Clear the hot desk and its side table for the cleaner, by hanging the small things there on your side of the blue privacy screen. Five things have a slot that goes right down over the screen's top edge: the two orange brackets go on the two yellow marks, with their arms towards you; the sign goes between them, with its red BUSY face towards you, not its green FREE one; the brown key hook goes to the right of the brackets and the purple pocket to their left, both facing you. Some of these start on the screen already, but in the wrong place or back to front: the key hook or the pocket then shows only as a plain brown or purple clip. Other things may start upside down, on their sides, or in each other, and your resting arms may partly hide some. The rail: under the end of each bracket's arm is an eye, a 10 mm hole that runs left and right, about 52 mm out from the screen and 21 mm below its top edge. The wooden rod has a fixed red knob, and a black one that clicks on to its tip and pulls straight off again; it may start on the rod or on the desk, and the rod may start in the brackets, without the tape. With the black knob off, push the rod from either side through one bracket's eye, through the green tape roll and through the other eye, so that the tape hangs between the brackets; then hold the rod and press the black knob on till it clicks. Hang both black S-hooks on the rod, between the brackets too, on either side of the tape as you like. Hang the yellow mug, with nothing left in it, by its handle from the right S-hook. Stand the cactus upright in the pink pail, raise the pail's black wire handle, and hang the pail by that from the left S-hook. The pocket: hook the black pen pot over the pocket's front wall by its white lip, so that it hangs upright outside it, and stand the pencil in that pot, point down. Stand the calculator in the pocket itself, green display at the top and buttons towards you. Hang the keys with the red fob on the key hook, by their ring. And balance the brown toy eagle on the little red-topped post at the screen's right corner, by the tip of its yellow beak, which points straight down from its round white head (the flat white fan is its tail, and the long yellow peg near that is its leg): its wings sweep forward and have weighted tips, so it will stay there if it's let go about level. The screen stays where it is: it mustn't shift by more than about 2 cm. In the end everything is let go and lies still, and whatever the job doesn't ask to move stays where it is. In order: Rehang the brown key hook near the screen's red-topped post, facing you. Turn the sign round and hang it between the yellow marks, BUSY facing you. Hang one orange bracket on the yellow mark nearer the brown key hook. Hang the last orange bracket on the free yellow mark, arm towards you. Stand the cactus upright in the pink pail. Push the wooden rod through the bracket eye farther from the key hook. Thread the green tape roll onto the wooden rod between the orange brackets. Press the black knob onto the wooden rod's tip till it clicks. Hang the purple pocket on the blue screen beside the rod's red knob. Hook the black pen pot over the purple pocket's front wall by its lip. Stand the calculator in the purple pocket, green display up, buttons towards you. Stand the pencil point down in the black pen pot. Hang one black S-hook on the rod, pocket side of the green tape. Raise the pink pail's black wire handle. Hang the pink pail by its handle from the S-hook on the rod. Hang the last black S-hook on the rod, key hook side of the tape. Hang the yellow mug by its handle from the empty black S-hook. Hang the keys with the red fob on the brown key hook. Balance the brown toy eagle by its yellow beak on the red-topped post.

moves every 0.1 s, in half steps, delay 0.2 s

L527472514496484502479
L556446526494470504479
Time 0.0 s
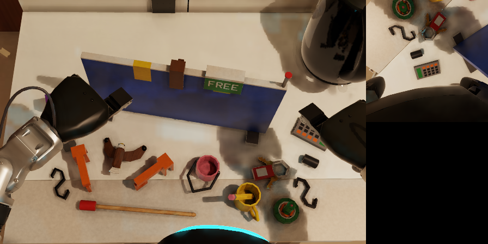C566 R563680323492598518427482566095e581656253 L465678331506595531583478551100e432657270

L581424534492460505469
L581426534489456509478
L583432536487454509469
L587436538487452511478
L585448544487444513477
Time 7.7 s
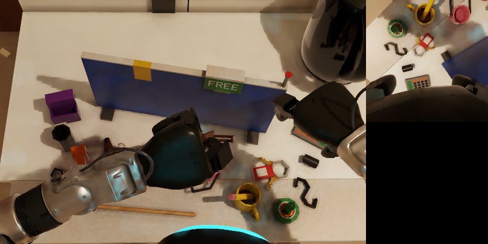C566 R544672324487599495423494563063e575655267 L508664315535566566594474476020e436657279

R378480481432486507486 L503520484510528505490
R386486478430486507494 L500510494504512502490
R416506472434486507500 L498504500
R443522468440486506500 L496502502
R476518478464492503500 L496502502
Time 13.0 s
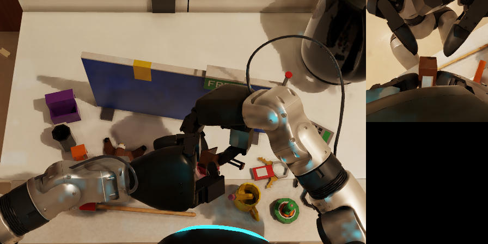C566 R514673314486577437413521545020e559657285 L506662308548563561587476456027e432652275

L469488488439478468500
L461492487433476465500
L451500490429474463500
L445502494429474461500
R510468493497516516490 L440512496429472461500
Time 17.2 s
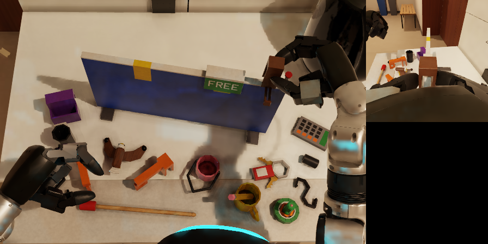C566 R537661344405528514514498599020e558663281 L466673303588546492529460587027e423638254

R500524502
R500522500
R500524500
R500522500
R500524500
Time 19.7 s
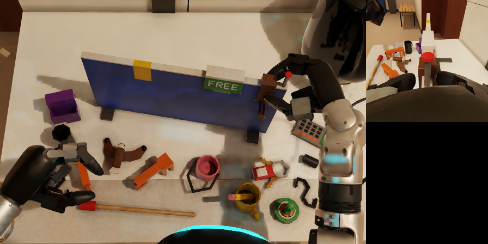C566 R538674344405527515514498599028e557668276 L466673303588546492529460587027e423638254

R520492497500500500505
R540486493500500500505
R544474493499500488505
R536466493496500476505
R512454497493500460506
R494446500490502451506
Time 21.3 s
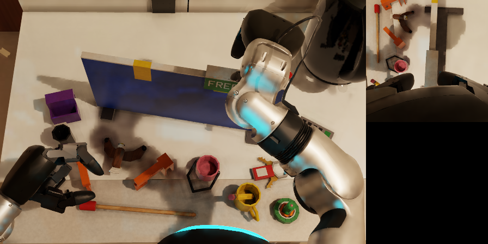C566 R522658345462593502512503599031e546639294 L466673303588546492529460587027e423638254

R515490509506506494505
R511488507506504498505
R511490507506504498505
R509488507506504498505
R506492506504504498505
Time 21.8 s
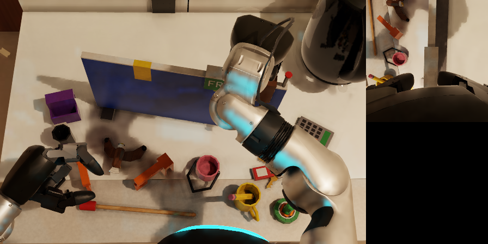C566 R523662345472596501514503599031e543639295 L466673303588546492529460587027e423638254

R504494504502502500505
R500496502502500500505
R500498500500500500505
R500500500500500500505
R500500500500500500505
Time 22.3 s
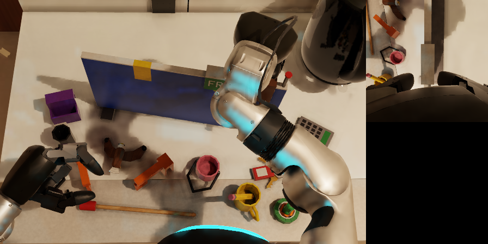C566 R523661346473596503516501599031e542639295 L466673303588546492529460587027e423638254

R500500500500500500505
R484516503500500500505
R470532506500500500505
R476540506500502500505
R496542504
R502536502
R500532500
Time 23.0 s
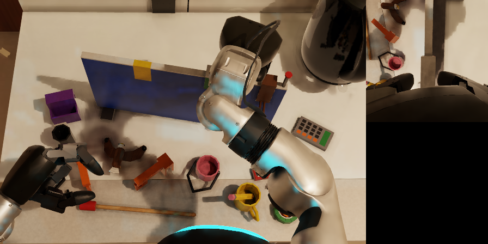C566 R519665347473596503515501599032e538641295 L466673303588546492529460587027e423638254

R500520500498500500475
R500512500498500500475
R500508500498500500482
R500508498498500500492
R500508498498500500492
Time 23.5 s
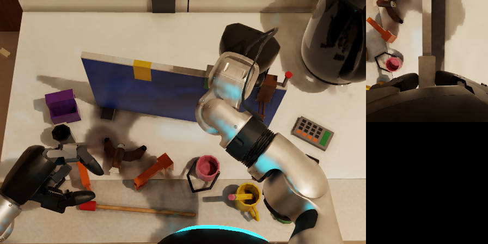C566 R519669347473596504516501599020e537644294 L466673303588546492529460587027e423638254

R500506498498500500492
R500502498
R500496498
R500490498
R500486498
R500482500
R500480500
R500480500
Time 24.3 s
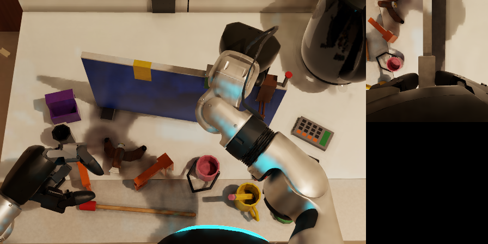C566 R519668347473596503516502599020e537643295 L466673303588546492529460587027e423638254

R500480500
R498480500
R500480500
R500480500
R500480500
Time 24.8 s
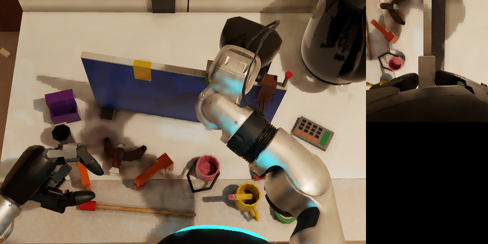C566 R519665347473596503516502599020e537641295 L466673303588546492529460587027e423638254

R500480500e498496500
R500480500e498498500
R502478500
R502480500
R500480502
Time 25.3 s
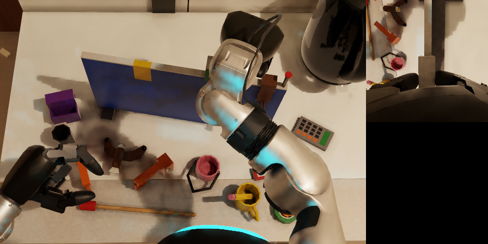C566 R519661347472596502516503599020e537640295 L466673303588546492529460587027e423638254

R500480502
R502484502
R500486502
R502488502
R502490502
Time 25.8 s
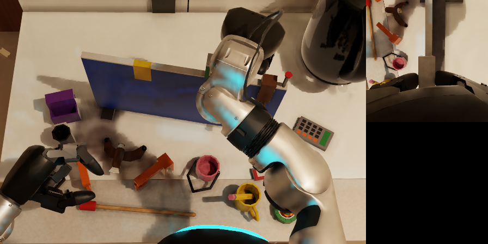C566 R519659347472596502516503599020e538638295 L466673303588546492529460587027e423638254

R499480492497482508490
R497470482491464517490
R483484461492456529490
R474506446492458533490
R471522434497466538490
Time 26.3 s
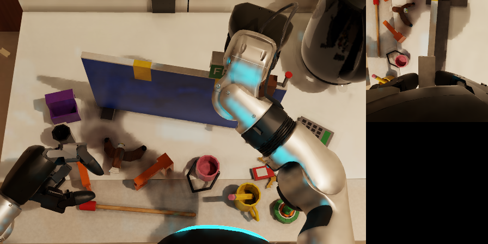C566 R520656346467594497506506600020e542639295 L466673303588546492529460587027e423638254

R469528428501474540490
R467544412508482548490 L517512511491484489500
R467552402514488555490 L534522520482466477500
R471550402522500557490 L562528529474460468506
R475542408526510554490 L581526532469462466506
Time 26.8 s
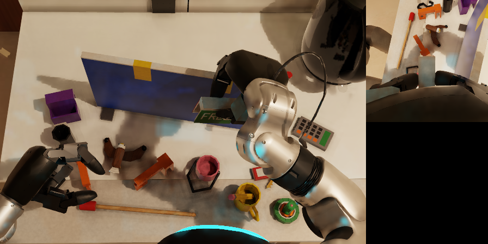C566 R515670327440578483483508598020e553657285 L469675305591541498519462591027e424642255

R481526427525514544490 L602522528468474470508
R486514445525514534490 L612520522468484474508
R492496475519508519490e473540434 L617518513473496482507
R493490488513502509490e480518467 L621520507477502486506
R498488500508500501490 L598526501483504493505
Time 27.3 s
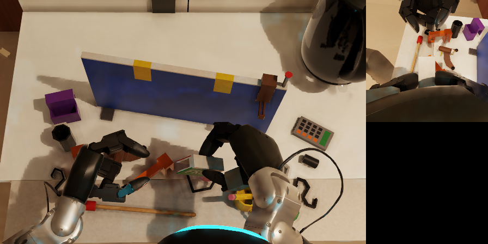C566 R511680311419559498492493599020e553677265 L487678312597521511494478597030e428657257

R498496496 L578526498490504497505
R498498494 L542520497496502502505
R498498494 L522506496502502502505
R498498494 L510498495504502502505
L510494495504502500505
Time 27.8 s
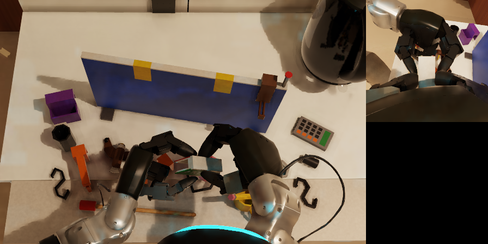C566 R511678311418557501493488599020e550679262 L504683313598517509493490599030e438669263

L510492495504504500505
L510492495504504498505
L508492495504504498505
L506494498502502498505
L504496498500502500505
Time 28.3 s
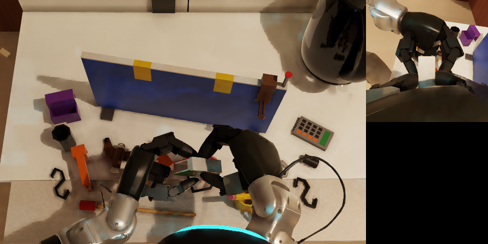C566 R510678311418557501492488599020e550679262 L505683313598517509493489599031e438669263

L502496498500500500505
L500500500500500500505
L498502502500500500505
hold
hold
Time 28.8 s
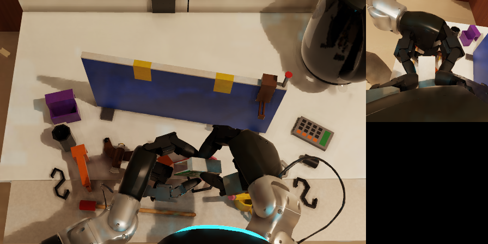C566 R510678311418557500492488599020e550679262 L505682312598516508494488599031e438670264

hold
hold
L506508500502502500500
L510512501504506500500
L514516501504506500500
L512512499504506500500
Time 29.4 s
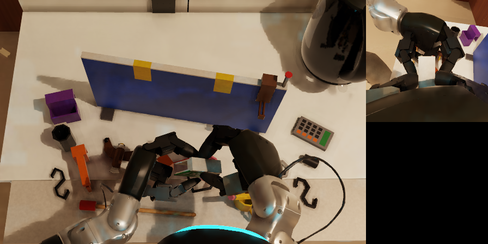C566 R510678311418557500492488599020e550679262 L506683313598516507495487599031e439670264

L514510499
L514510499
L516510501
L512508501
L506504500500500500475
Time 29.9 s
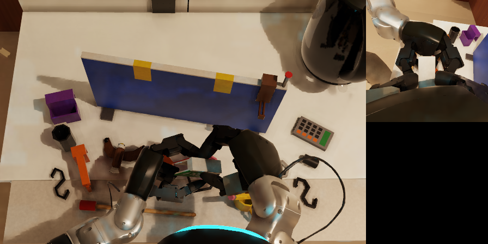C566 R510678311418557500492488599020e550679262 L509686313599516504498486599031e441672264

L502500498500500500475
L502498498502500500484
L502498498502500500492
L502500498502500500492
L502498498500502500492
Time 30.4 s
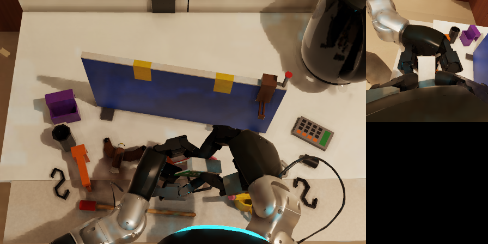C566 R510678311418557500492488599020e550679262 L509686313599516504498486599020e442672265

L502500500
hold
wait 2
R500500502500500500519
R500500500500500500519
R500500500500500500512
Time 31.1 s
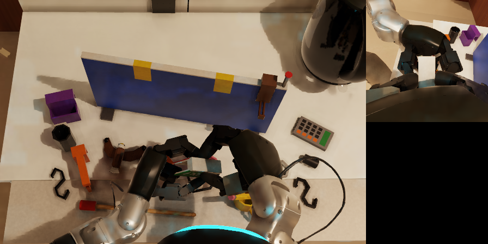C566 R510678311418557501493488599020e550679262 L509686313599516504498485599020e442672265

R500500500500500500509
R500500500500500500507
R500502500500500500506
R500500500500500500506
R500500502500500500505
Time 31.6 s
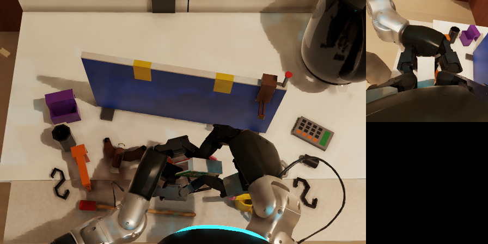C566 R510678311418557501492488599028e551679262 L510686313599516503499485599020e442672265

R515490509500500500505
R525480514500500500505
R523480510498498500505
R520480503500500502505
R518482497500500502505
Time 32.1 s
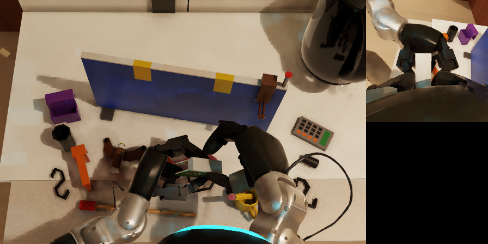C566 R514676313418558501493488599028e552678263 L509686313599516504499485599020e442672265

R518484493500500502505
R516486495500500502505
R514486495500498502505
R512488495500498502505
R512488493e500502496
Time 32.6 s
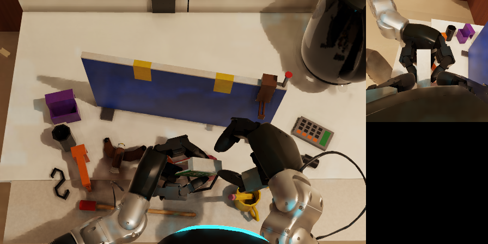C566 R517674312418557501493488599028e555677264 L509686313599516504499485599020e442672265

R510490495e496502496
R510492499
R506496500
hold
hold
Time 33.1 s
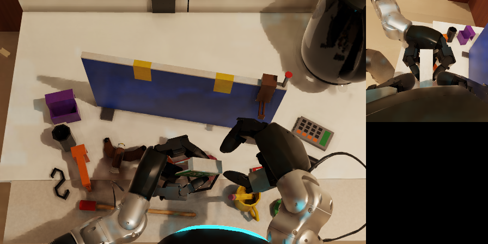C566 R519672311417556500492488599029e556677263 L510686313599516504499485599020e442672265

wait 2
L500500496490520503490
L500500494480540505490
L498500494473560510490
L498498494467568509490
L497500492463572511490
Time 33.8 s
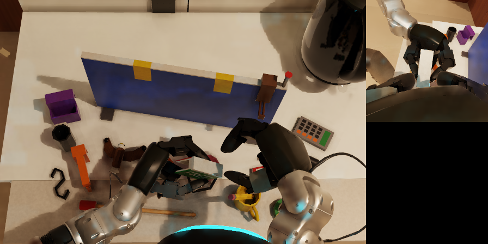C566 R519672311418557501492488599029e556677263 L510687312597519487515492599020e441670269

L495502492461572511490
R498500502512482495505 L493506492463570513490
R494498504523464492505 L494506494465566511490
R488498507531450490506 L492504497467560512490
R487494509535446491505 L492504497469556512490
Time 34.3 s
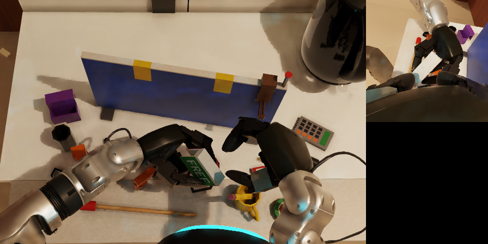C566 R520672311419558500488484598029e556677262 L510686310573515433565519574020e444662282

R486494507533446491506 L490504499475550512490
R486494505532446494506 L490504501479544510490
R484494505532448494506 L488504505486526507490
R486492507532448494506 L490502507494510504490
R486490507532450496506 L493498509
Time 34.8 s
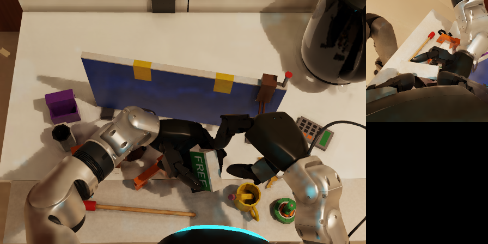C566 R518672313428568485451465580030e561676260 L510687308539501408586536537020e457660292

R488490507530452496505 L500494506
R488492503528454496505 L500494506
R488492503528454496505 L502494506
R490492503528456496505 L500496506
R490492503526456498505 L500498504
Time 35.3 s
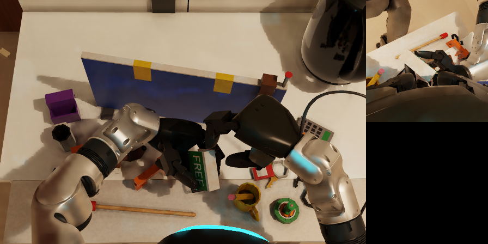C566 R516671316442579479423455544031e563670268 L509687308536499407586538533020e459660293

R492494503526456498505
R494492502526456498505
R494492502526458498505
R494492502526458498505
R494494502526458498505
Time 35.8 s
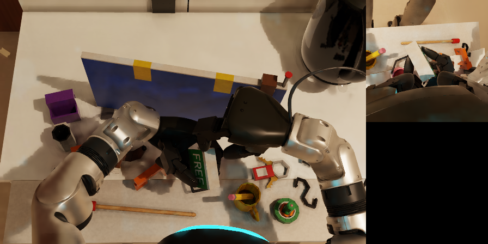C566 R514671317454586479411455507031e562664277 L509687309537500407586538534020e459659293

R496498502526460496505
R498498500524462496505
R500496500524462496505
R500494500516476501505
R500494500506488504505
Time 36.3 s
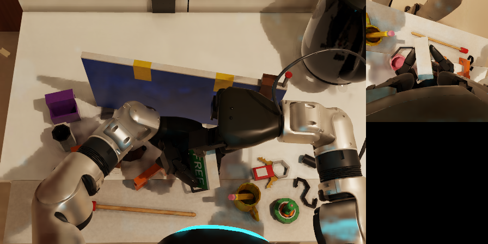C566 R513672317465592483411462474031e557658285 L509687309537500407586538534020e459659293

R500490502500498506505
R498488504500500504505
R496484504502500506505
R494482504502500506505
R494484504502500506505
